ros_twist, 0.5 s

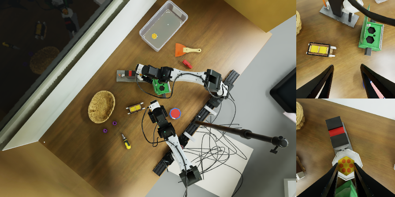R 488 -3 127, 52 21 -83, 35 -94 -2, 33. L 288 122 148, 52 -23 -82, -41 -91 0, 57. Camera 314 157 1424, 4 -5 -100, -77 -64 0

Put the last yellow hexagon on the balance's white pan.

right_twist: {linear: {x: 0.000, y: 0.001, z: -0.021}, angular: {x: 0.00, y: 0.00, z: 0.00}}
right_gripper: {position: 0.000}
left_twist: {linear: {x: 0.000, y: 0.000, z: 0.000}, angular: {x: 0.00, y: 0.00, z: 0.00}}
left_gripper: {position: 0.058}
